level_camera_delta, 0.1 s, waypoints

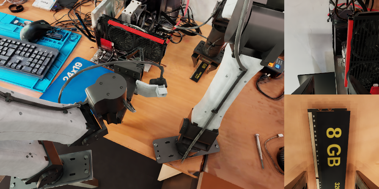R 277 544 438, 2 100 -3, 81 -4 -58, 52. L 17 375 328, 33 2 95, -2 100 -1, 37. Camera 564, 6 87 49, 100 -7 0

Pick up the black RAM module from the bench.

R502512500499499499501 L500500500499500500501
